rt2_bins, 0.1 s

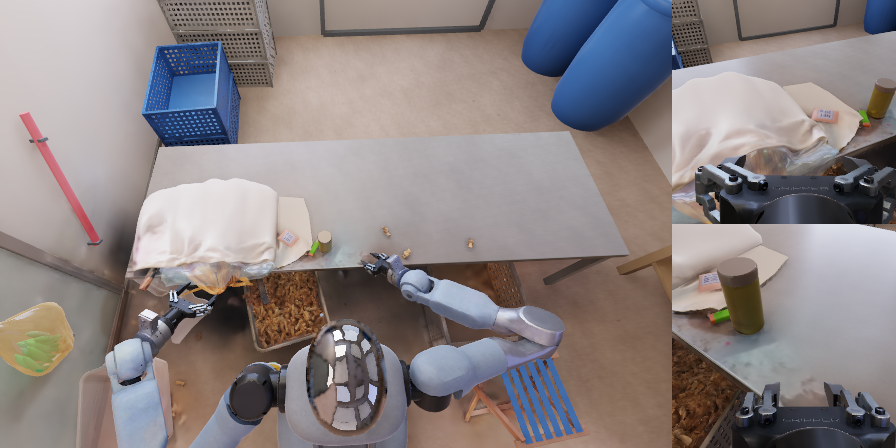R 456 -126 57, 59 43 -68, 59 -80 1, 49. L 307 445 242, 76 -32 -56, -40 -92 -1, 103. Camera 9 14 1273, 45 -2 -89, -4 -100 0

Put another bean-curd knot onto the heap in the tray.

0 148 98 132 132 124 103 134 128 128 128 128 128 128 0
